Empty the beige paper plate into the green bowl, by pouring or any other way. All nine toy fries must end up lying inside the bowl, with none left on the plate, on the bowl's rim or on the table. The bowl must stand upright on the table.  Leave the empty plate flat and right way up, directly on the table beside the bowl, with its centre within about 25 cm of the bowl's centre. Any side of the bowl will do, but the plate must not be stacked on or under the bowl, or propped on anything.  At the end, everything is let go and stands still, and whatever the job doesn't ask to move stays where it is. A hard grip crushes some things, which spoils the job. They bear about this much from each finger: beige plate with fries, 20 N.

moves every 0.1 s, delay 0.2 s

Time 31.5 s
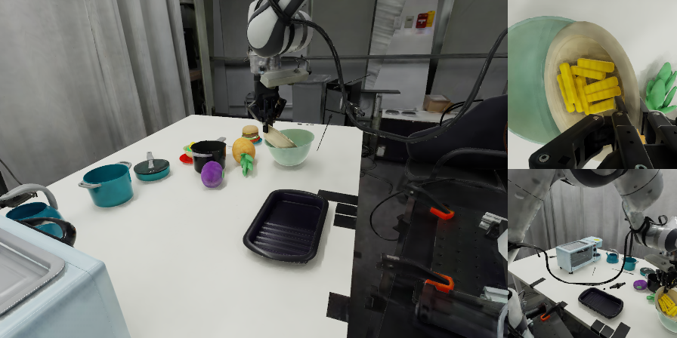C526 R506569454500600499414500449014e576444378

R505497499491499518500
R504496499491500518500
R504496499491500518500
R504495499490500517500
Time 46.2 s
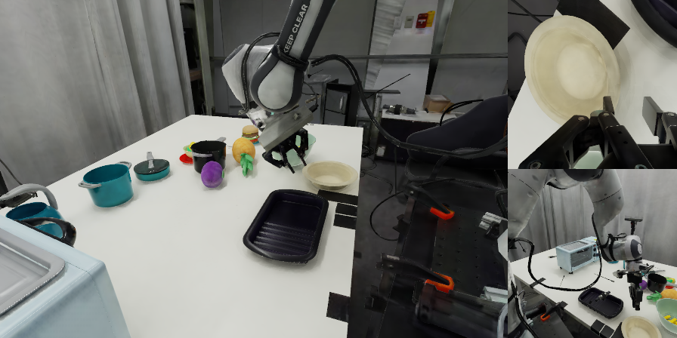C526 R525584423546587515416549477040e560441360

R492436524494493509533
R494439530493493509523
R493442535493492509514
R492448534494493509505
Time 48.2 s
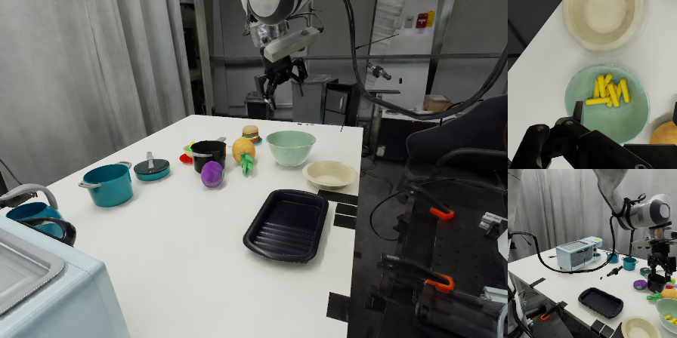C526 R520547443528595513414531460087e575429356

hold
hold
hold
hold
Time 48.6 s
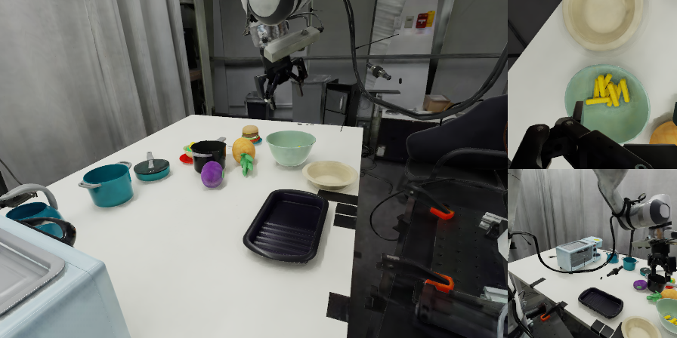C526 R520547443528595513414531460087e575429356

hold
hold
hold
hold
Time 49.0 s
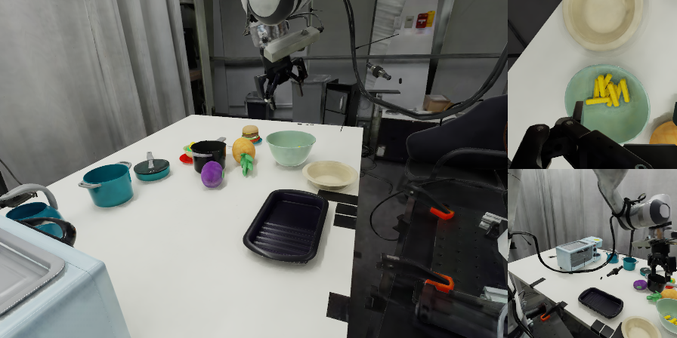C526 R520547443528595513414531460087e575429356

hold
hold
hold
hold
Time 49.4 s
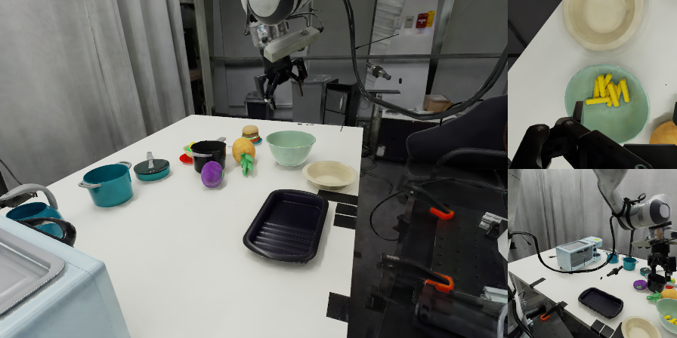C526 R520547443528595513414531460087e575429356

done
